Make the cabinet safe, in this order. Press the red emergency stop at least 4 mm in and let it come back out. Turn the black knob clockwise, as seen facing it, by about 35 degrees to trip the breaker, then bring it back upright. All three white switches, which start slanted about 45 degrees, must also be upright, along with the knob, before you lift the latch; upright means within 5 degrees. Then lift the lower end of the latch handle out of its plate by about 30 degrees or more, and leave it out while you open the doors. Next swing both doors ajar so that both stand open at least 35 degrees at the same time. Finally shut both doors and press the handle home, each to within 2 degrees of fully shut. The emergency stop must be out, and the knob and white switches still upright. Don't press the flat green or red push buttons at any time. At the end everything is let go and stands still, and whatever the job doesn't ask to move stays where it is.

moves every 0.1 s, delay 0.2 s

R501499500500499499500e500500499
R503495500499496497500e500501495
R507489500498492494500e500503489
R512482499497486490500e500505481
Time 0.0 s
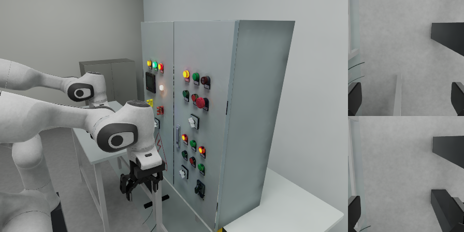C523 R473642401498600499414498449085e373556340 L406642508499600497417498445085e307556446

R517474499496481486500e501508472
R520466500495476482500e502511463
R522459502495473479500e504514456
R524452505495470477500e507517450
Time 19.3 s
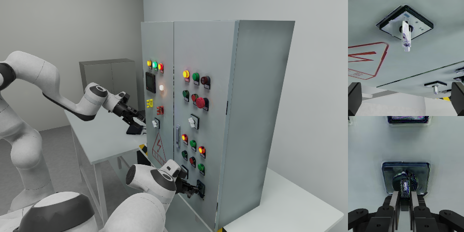C523 R523669441571556543552501414010e457592309 L458628522582555484536429439085e327549462

R502501500495500500490
R502501500496500500490
R502501500496501500490
R502501500496501500490
R502501500496501500490
R502501500496501500490
R502501500496501500490
R502501500496501500490
R501501500496501500540
R501501500496501500540
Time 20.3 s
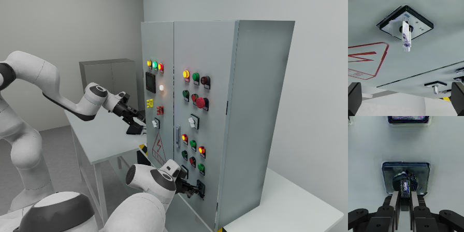C523 R523669441571556543552501414010e457592310 L458628522582555484536429439085e327549462

R492499494496501500540
R485500485495501500535
R476502475494502500523
R468504467493503500511
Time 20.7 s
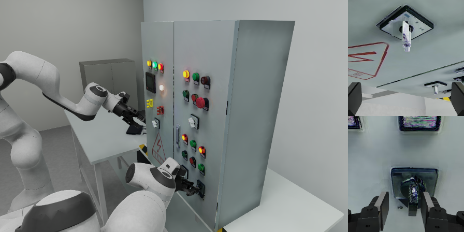C523 R522667444571555545554501416044e457592310 L458628522582555484536429439085e327549462

R465506474486504496500
R465508484481504493500
R469510499475504490500
R473511509472504488500
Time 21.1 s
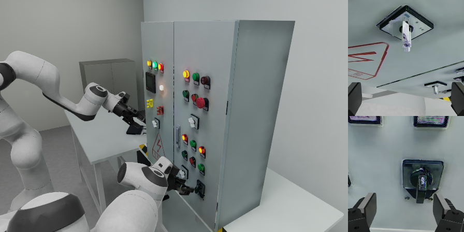C523 R515665443572554544554497416056e455590309 L458628522582555484536429439085e327549462

R478511516470504486500
R481509518470503485500
R484507517470503484500
R488506515470504484500
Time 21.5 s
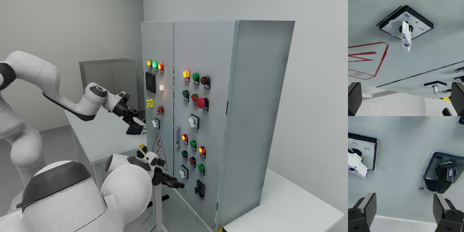C523 R505666450578553532551475418056e458581323 L458628522582555484536429439085e327549462

R493507513470504485500
R497508513470505485500
R509508510473505488500
R518509506477505490500
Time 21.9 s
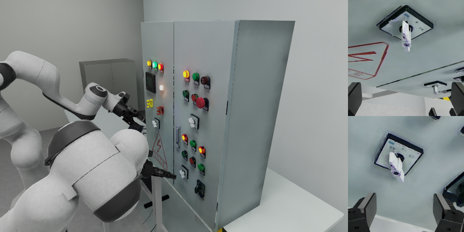C523 R497666463587546520545447428056e460572350 L458628522582555484536429439085e327549462

R521509496482505494500
R525512487486506498500
R525513481488506500500
R523514479489506501500
